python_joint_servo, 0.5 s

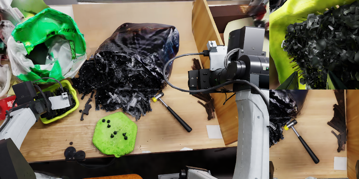R joints -13 78 99 -84 -6 -11, 278 -272 305, 46 -1 -89, -2 -100 0, 98. L joints 19 92 52 -16 11 96, 377 312 73, 58 -1 -81, -80 -17 -57, 36. Camera 15 -33 774, 48 -3 -88, -8 -100 -2
right.servo_j([-0.235, 1.357, 1.725, -1.463, -0.098, -0.196])
right.gripper.move(0.098)
left.servo_j([0.328, 1.601, 0.901, -0.282, 0.195, 1.670])
left.gripper.move(0.036)

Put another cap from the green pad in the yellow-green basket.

left.servo_j([-0.098, 1.347, 0.914, -0.764, -0.022, 1.370])
